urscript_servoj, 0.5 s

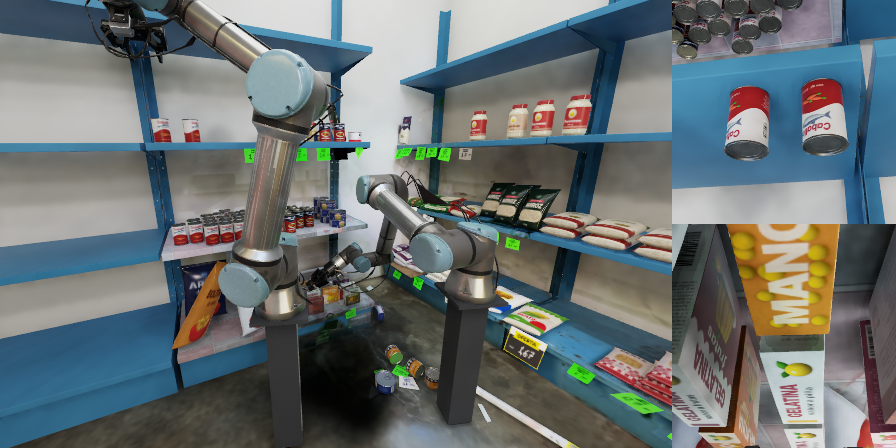R joints 105 -18 90 -166 -34 -86, 526 207 121, -17 82 -55, -97 -22 -3, 42. L joints 160 -105 70 -94 -137 43, 199 656 1051, 84 14 -53, -17 99 0, 66. Camera -771 231 794, 96 -12 -26, -13 -99 -1
servoj([1.8385, -0.3190, 1.5638, -2.9007, -0.5866, -1.4976]) # right
rq_move(132) # right
servoj([2.7907, -1.8395, 1.2295, -1.6345, -2.3998, 0.7441]) # left
rq_move(62) # left

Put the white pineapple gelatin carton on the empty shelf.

servoj([1.8611, -0.3590, 1.5529, -2.8077, -0.7192, -1.5323]) # right
rq_move(133) # right
